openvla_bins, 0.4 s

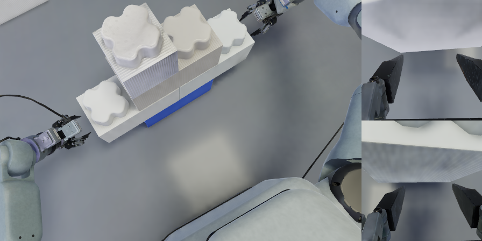R 228 -328 1187, -55 29 78, -54 -84 -7, 60. L -324 16 1119, 35 -28 89, 52 85 6, 61. Camera 1336, 0 -20 -98

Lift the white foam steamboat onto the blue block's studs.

156 103 99 126 127 128 255 99 139 91 128 129 128 255
